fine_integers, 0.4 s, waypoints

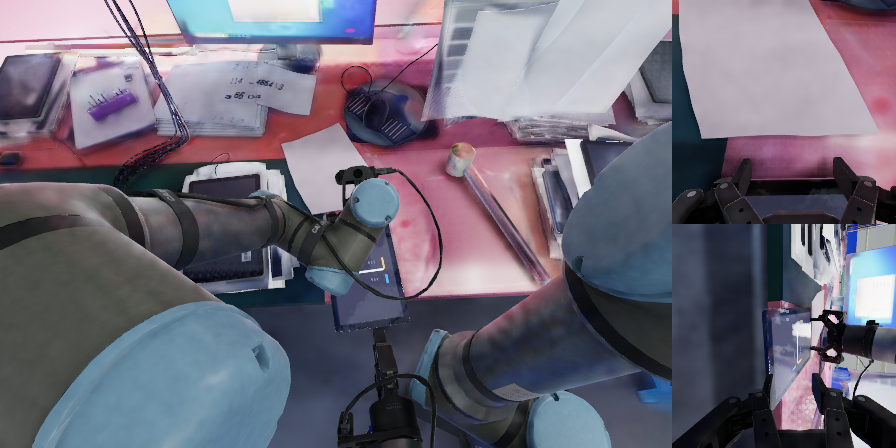R 134 -72 61, 90 9 -42, 42 5 91, 45. L 424 -30 9, 37 6 -93, 15 -99 0, 88. Camera 66 -1 750, 42 2 -91, 1 -100 -2
13380,-7241,6129,14509,16135,10292,4496,42380,-3010,898,-30443,-2296,-5937,8760

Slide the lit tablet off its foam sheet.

13532,-7173,4115,13325,15061,11478,4471,43370,-4159,5014,-30381,-2515,-5913,8760
